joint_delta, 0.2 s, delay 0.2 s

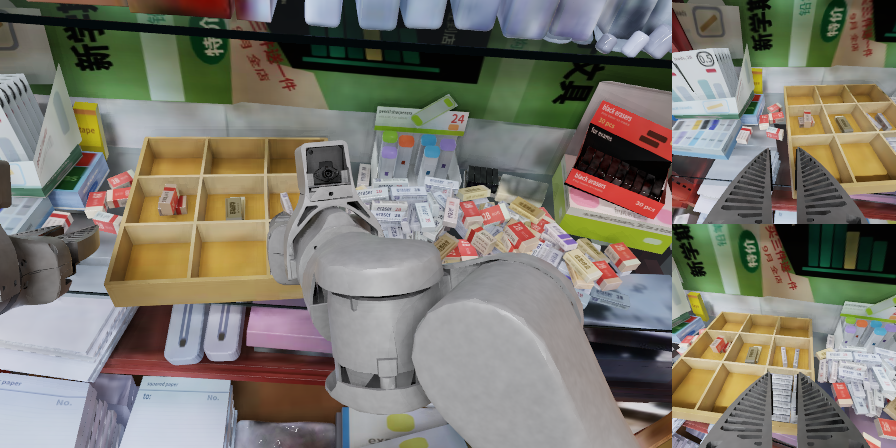R joints -37 -7 -24 -112 44 -62 -46, 648 -48 132, 79 8 -61, 10 -99 0, 32. L joints 45 18 4 -120 -41 68 28, 641 217 127, 78 -4 -62, -5 -100 0, 32. Camera 241 -21 568, 67 -11 -74, -11 -99 6

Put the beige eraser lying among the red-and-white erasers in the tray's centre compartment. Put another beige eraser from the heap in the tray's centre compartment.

R487498505488493495505501 L500500500500500500500501
